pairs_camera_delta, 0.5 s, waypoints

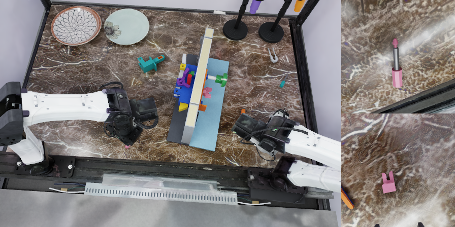R 319 81 890, 30 1 95, 78 57 -25, 30. L -148 85 878, -6 44 89, 84 51 -20, 28. Camera 926, 2 -39 -92

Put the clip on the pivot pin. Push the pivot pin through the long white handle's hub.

R: position x=+3 y=-11 z=+45 rotation rx=+2.8 ry=-5.7 rz=-10.5 grip=+1 | L: position x=-4 y=+24 z=+51 rotation rx=-0.4 ry=-0.6 rz=-1.8 grip=-1
